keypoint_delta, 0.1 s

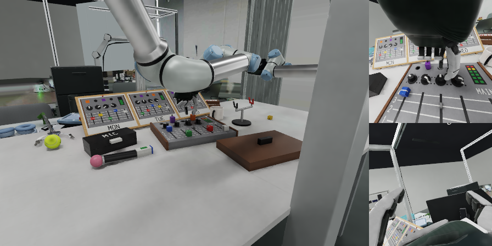R 475 3 1702, -92 -37 9, -2 27 96, 94, tips 37 78 213, 34 190 206, 11 102 144, -14 105 142, -31 108 141. L 33 290 1072, 11 99 -12, -67 16 73, 44, tips -31 94 213, -33 150 214, -14 98 148, 10 103 143, 26 109 141. Camera 398, 0 31 95, 100 0 0

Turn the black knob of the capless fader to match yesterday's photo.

Rm500500500 L497514490470496518496510522t500501500i500499500
